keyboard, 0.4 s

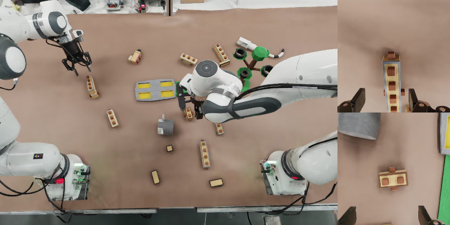R 123 916 365, 1 100 0, -14 1 99, 86. L -473 944 584, 20 83 -52, 93 1 37, 62. Camera 1032, -1 94 35, 100 1 0

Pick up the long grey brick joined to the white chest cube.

R> a4 f12 s1 q1 L> r1 x1
